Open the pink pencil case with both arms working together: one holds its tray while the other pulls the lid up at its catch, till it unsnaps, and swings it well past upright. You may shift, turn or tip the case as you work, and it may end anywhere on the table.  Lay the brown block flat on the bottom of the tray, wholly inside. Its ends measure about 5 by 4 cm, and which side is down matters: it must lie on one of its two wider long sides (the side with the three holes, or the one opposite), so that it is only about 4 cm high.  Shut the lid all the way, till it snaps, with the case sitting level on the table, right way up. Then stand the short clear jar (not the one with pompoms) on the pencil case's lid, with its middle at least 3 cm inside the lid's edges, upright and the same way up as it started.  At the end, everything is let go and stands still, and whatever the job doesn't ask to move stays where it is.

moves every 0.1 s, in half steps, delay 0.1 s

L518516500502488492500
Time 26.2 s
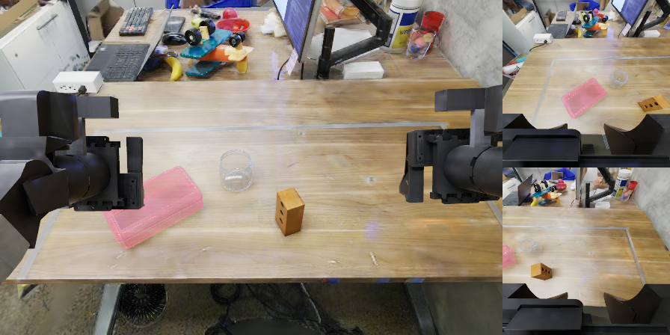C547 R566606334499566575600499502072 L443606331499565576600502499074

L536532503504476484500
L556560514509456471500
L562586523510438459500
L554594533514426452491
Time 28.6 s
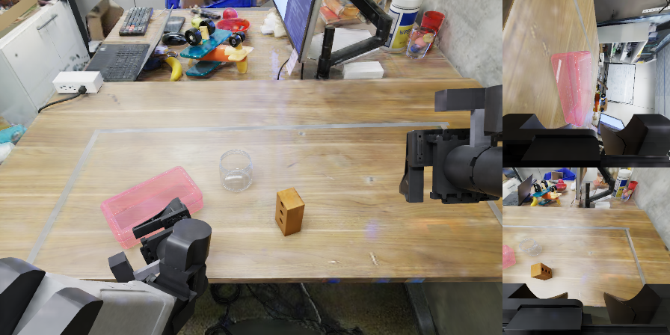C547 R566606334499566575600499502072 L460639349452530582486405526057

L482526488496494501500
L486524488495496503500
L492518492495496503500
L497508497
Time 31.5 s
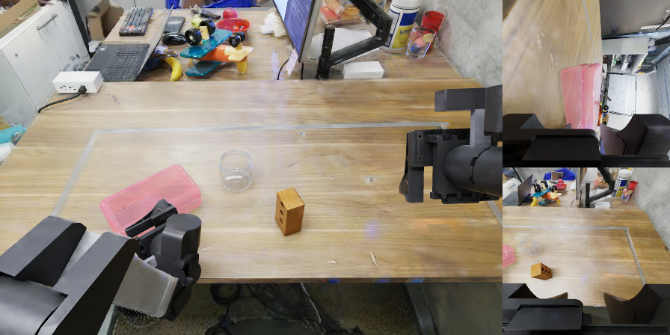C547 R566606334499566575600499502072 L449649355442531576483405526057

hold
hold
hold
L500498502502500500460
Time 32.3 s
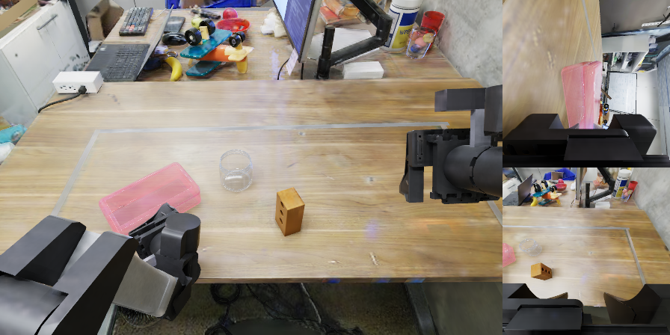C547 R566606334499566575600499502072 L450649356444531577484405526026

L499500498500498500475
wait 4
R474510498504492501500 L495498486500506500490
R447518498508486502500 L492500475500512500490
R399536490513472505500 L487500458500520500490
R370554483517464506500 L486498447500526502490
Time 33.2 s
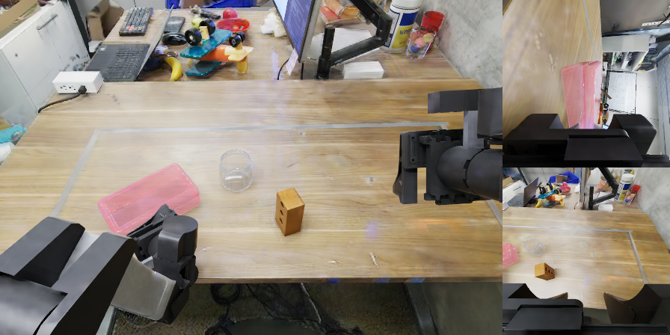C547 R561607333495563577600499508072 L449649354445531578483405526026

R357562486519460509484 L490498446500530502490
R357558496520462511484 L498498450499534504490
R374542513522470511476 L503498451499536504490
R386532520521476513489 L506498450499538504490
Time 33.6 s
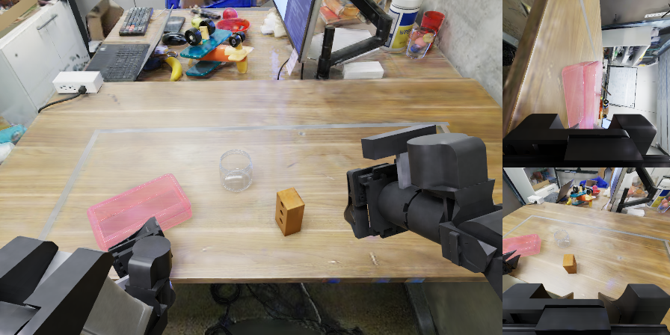C547 R538617329474558577595501532049 L444649346452531582485405527026

R398532523520480513473 L510498459499534504490
R403540520516480510491 L514498468499530504490
R391550515514478510476 L519496480500524502490
R378554512514474512493 L520496486499518504490
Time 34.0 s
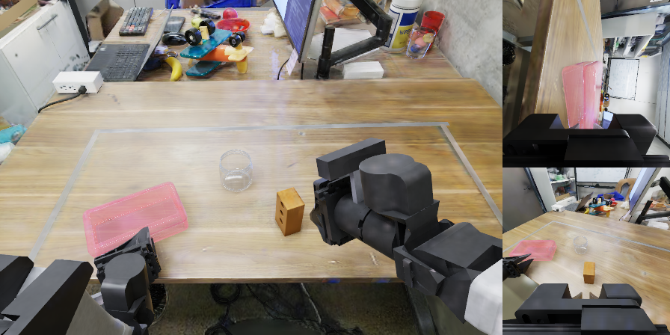C547 R521621331459549577589502546015 L442649340461531587488405528026

R362560508516470512484 L519498490500514502490
R353562506517466514500 L514498491500512502490
R346562506519462517500 L514498493500510502490
R344560508521460517500 L512498493500510502490
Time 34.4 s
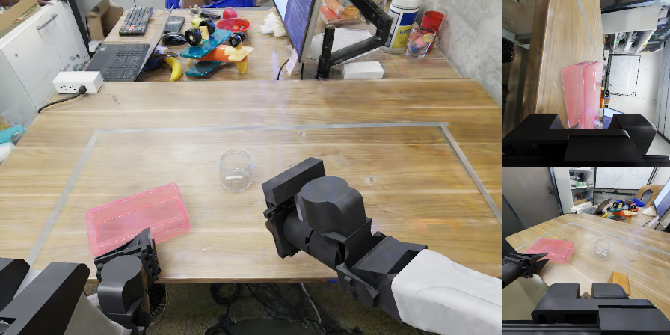C547 R500631332445543572580502560000 L444649340464531588490405529026

R343558512522458520500 L508498494500508502490
R339548519523454522500 L505498495
R341534530529454525500
R348528533530452528500
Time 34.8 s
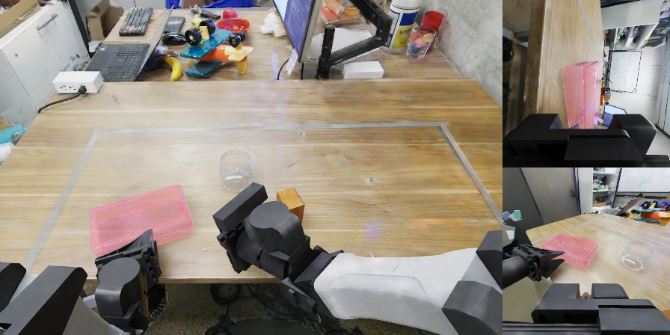C547 R477646333429537560566503575000 L445649339467531589491405530026

R381520523525460525500
R412520508521466517500
R450508496514478512500
R469500491510484509500
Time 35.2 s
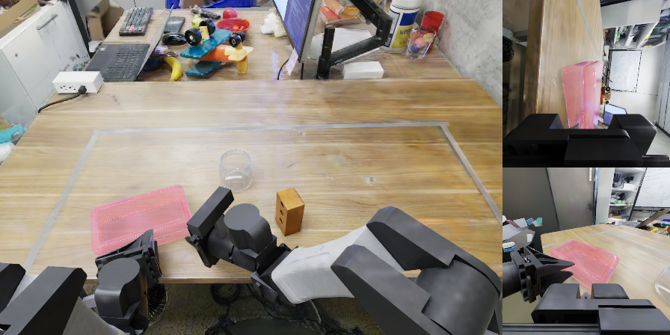C547 R460651338417523550552501585000 L445649339468531589492405530026

R482502489505490503500
R490508491504492501500
R492516492
R494518492
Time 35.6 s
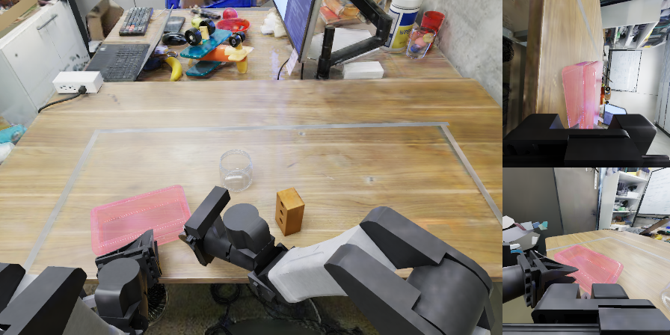C547 R458649338414519548549500587000 L445649339468531589492405530026

R496520493
R498516493
R499508496
hold
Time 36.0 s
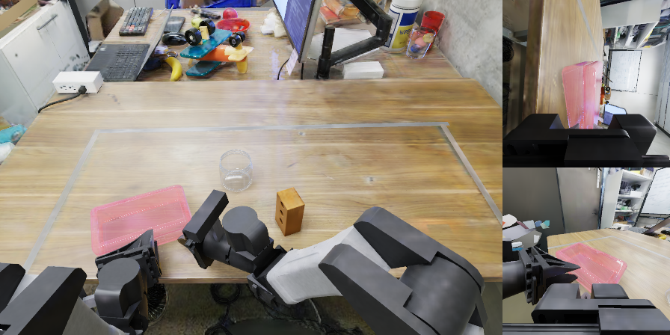C547 R457651337413519546547499588000 L445649339468531589492405530026

hold
hold
R485508505500504500500
R470516507498506500500
R461518515498506500500
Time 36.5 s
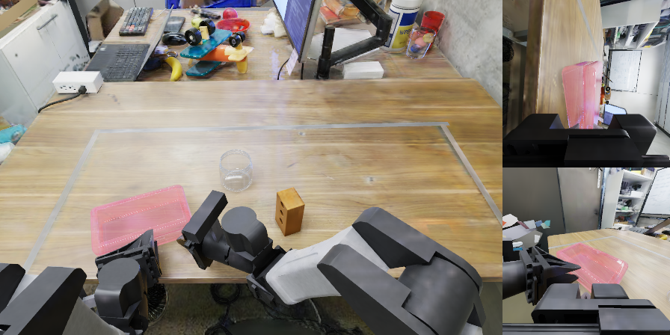C547 R456652337413519546546499589000 L445649339468531589492405530026

R464518520498508500500
R478514530496508499500
R488512534495508497500
R500514527495508497500 L504498501498500500490
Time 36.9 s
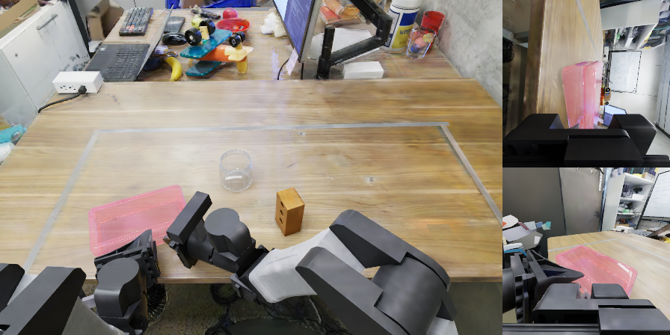C547 R448653338412517545545498589000 L444648339466531589491405530026

R506516520495508497500 L510496500497502497490
R512516519495510497500 L516494502493506496490
R512518519495510497500 L516492504489506493490
R514520520495512495500 L518488504485508492490
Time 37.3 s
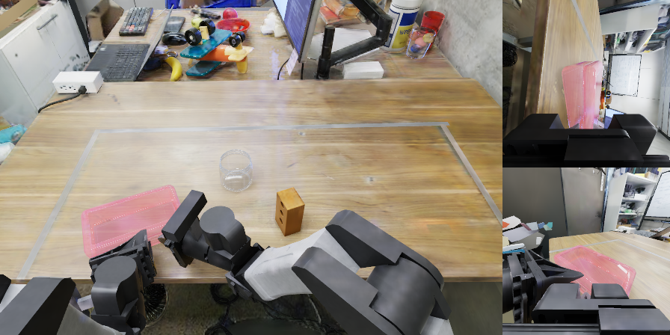C547 R446652338411516544544499590000 L442648338463532587491405531026

R516526520495512495500 L519488505484508490490
R518530519494512492500 L521484505479510485490
R520534519492512490500 L523480508474510481490
R523540514490512489500 L522476509468510480490
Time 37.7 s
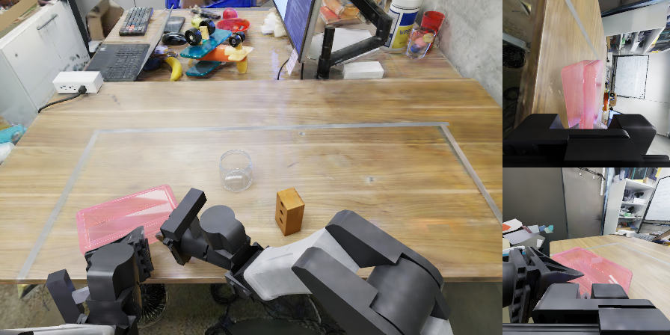C547 R445649339411513543544498590000 L441645339462540584489408539026

R527546508489512487500 L524474510464510477490
R530554503487512485500 L524470510459510474490
R530554497487510485500 L520470509456510471490
R529550492487508487500 L511476507451506474490
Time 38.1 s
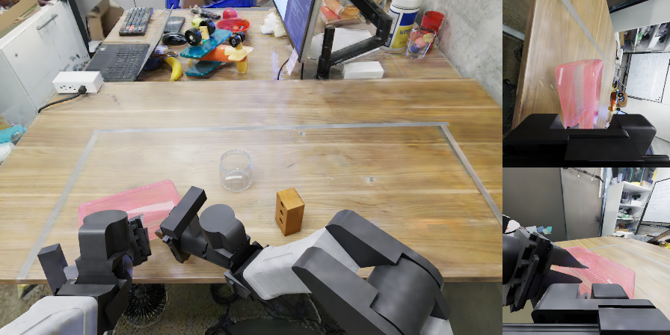C547 R446649340412512545546498589000 L443637342469555578484416552026

R529544491488508489500 L496488499445500479490
R528538486490506489500 L494510492450498484490
R527532484492506492500 L495528486458496488490
R543512484492506492500 L494538480469496493490
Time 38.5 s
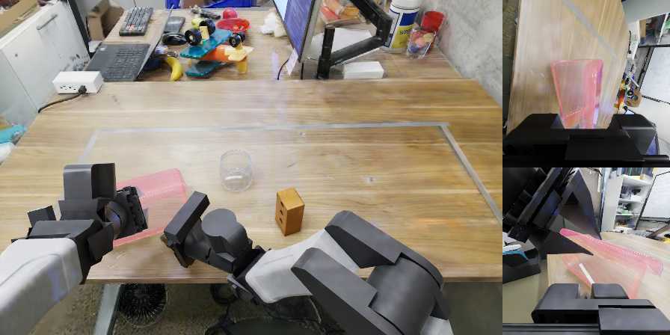C547 R448653339413516546547499588000 L444629346478569569478428566025

R556490482494506492500 L492536482477496494490
R548476489497506495500 L490528489484496498490
R531448507496506493500 L486520505484494498514
R523438526495506486500 L486516517484492500506
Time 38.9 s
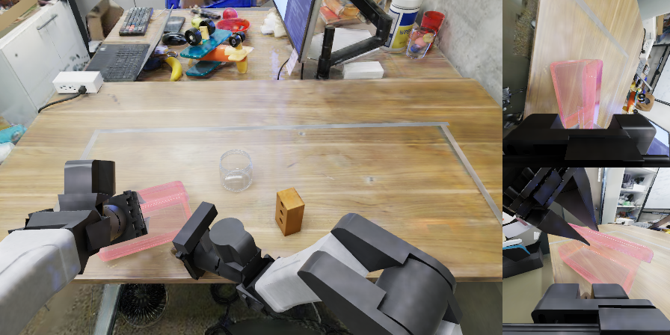C547 R453657334414522546547500588000 L445632343481576562476435572025

R521454524493506486500 L485512519485492501505
R523456522492504484500 L484512517486492499526
R526466512490504481500 L483514510485490501533
R527472507488502481500 L483516512485490501521
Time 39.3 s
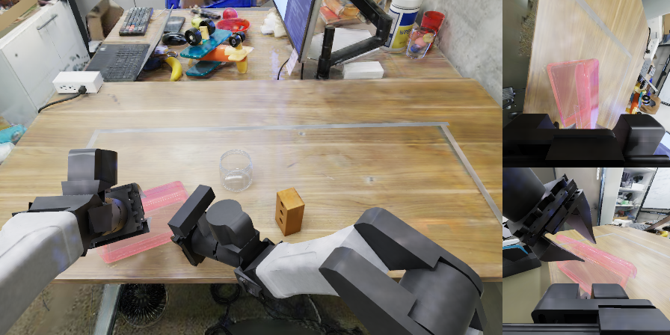C547 R454650338416527547548499588000 L445632345481579558475439575050

R525470506490502483500 L483518510485490501500
R524466504491502486500 L485520505487492501500
R524466504493502488500 L485520503489492502500
R524464502493502488500 L484518500491492502500
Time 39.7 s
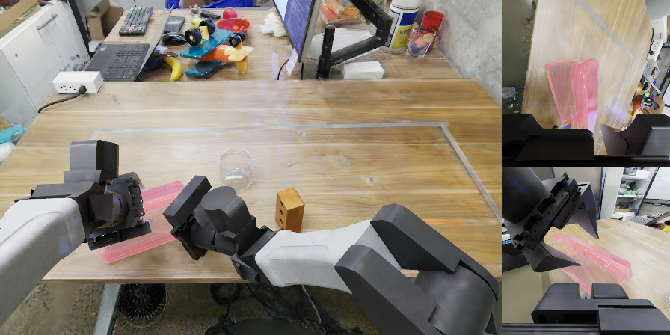C547 R455649338418535545548499588000 L444632347481581555474441577061

R524464502494502490500 L485516503491492502500
R522462503496502493500 L485516505493492502500
R520464503497502495500 L485512503495494503500
R516468504 L487508501498494501500
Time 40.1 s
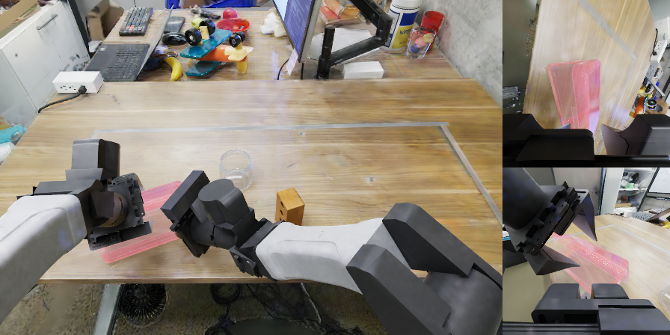C547 R457648338420540544548499588000 L444633347480583553473444578061

R514468503 L492502500
R514468503 L496500501
R511466505
R511466505
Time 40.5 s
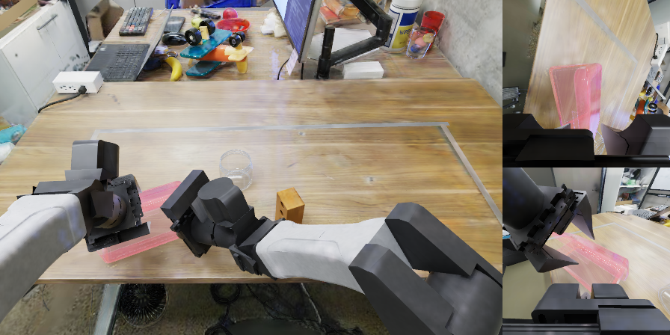C547 R457648338420542544548500588000 L442634347478583552471444578061

R509466506
R505476505
R501490502
R500506498
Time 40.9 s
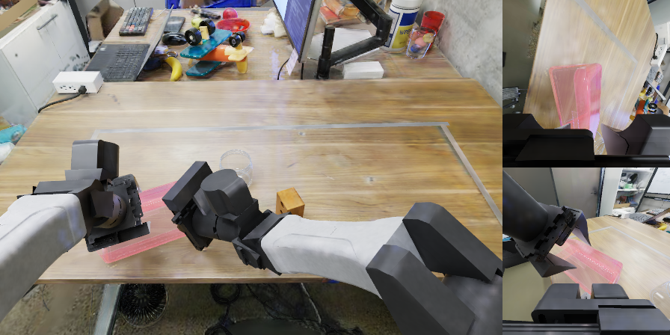C547 R458643339420540545549499587000 L442634347478583552471444578061

R501512496
R501512496
R501510496
R500508498
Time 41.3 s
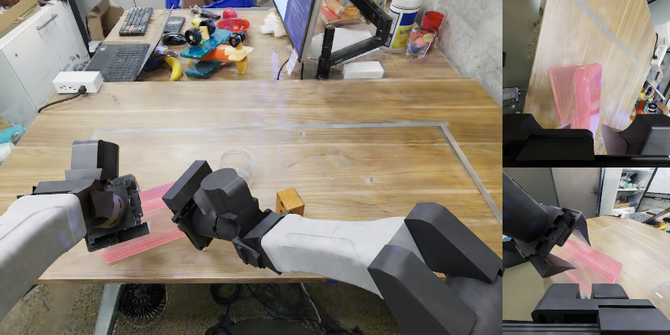C547 R459643339420541545549499587000 L442634347478583552471444578061

R500508498
R500508498
R500508498
R500508498
R502508499
R502508499
R502508499
R500508498
R500508498
R500508498
R502506500
R500504500
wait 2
R489502512500498500500 L507508498500498500500
R478504522500494500500 L513516497500494500500
R466508531500492500500 L513514497500494500500
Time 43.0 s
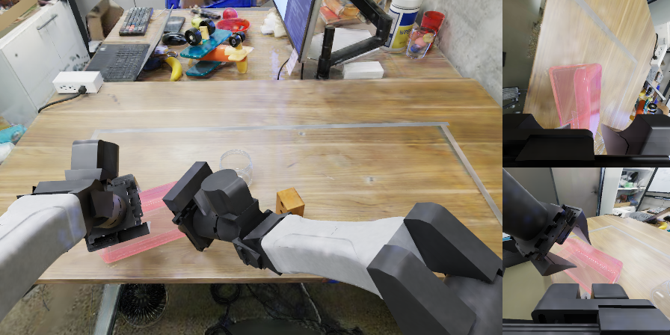C547 R458644339420541544548499588000 L442634347478583552471444578061

R460508538500490500500 L510516494500494502500
R473520526500492500500 L504518493
R486534515 L502518492
R495542505 L502518490
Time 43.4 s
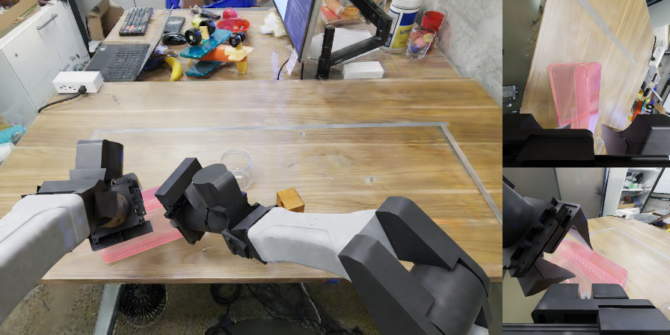C547 R453646343418540541545499589000 L443633347477582552469443576061

R495538505 L503520488
R497524505 L502516490
R501524502 L501510494
R504522501 L496482509
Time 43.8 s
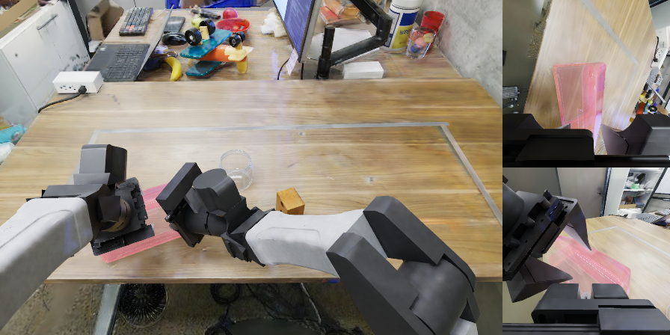C547 R452649344417539541544499590000 L443636346476583551469444577061

R504522499 L491464520506500501500
R504522499 L485446536510500502500
R504522499 L480430549513500505500
R504520499 L473430559515502508500
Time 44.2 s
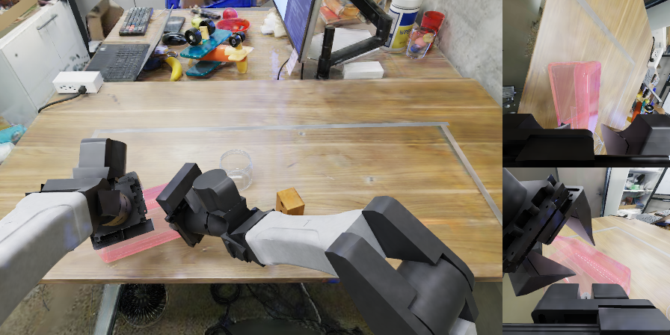C547 R452649344417539541544499590000 L443632349476581553469442575061

R505520497495500495500 L466434564515500508500
R505520495495500495500 L459444568514500510500
R505520495495500495500 L458448574512502509500
R505520495495500495500 L456456582510502509500
